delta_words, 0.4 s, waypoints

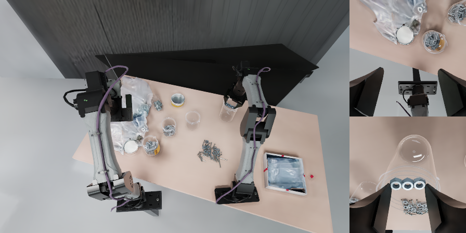R 292 824 591, 0 98 20, 84 11 -53, 52. L -240 628 384, -1 88 48, 100 0 3, 87. Camera 954, -2 85 53, 100 2 0

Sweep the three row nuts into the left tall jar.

R up 11 away 3 tipaway 4 tipright 1 open 15 L right 0
